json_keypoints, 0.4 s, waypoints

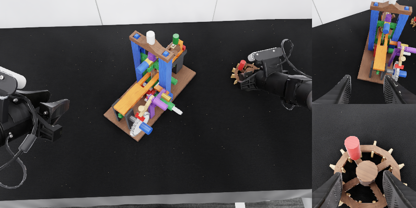R 440 -292 37, 68 17 -71, 22 -97 -2, 46. L 232 184 295, 68 -38 -63, -48 -88 2, 38. Camera 2 -3 704, 47 0 -88, -4 -100 -2
{"right": {"points": [358.5, -312.1, 122.4, 432.7, -259.3, 37.5, 447.5, -323.9, 36.2]}, "left": {"points": [151.3, 229.6, 370.3, 218.5, 158.4, 295.1, 246.3, 209.6, 293.9]}}

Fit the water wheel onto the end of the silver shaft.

{"right": {"points": [368.0, -311.8, 118.6, 444.1, -260.7, 34.2, 458.4, -326.2, 34.0]}, "left": {"points": [151.4, 229.7, 370.2, 218.6, 158.5, 294.9, 246.3, 209.7, 293.9]}}
